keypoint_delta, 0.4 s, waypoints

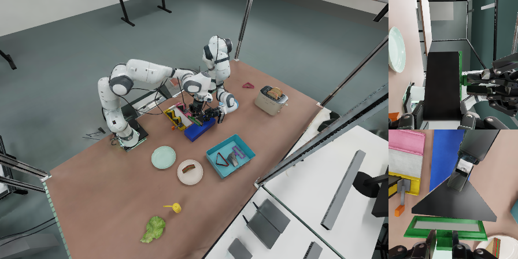R 6 932 733, -20 96 -19, 77 3 -63, 22. L 59 993 778, -88 -10 -46, 7 -99 8, 44. Camera 1204, 0 83 55, 100 0 0

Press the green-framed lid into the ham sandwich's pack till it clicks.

R512506506514500484481499511 L500500500497539497502459503
